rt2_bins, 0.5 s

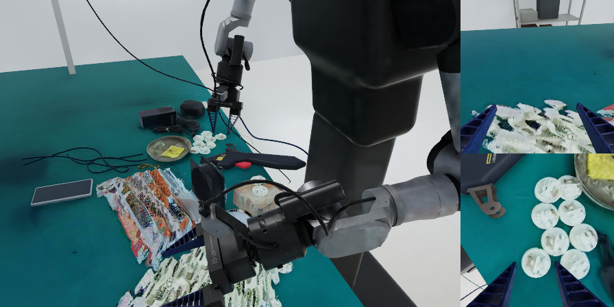R 150 -424 23, 30 41 -86, 81 -59 0, 51. L 442 210 125, 95 -16 -28, -17 -99 1, 103. Camera 465 609 611, -27 -80 -53, -95 32 0

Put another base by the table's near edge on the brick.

0 128 128 123 128 128 128 130 128 128 128 128 128 128 0
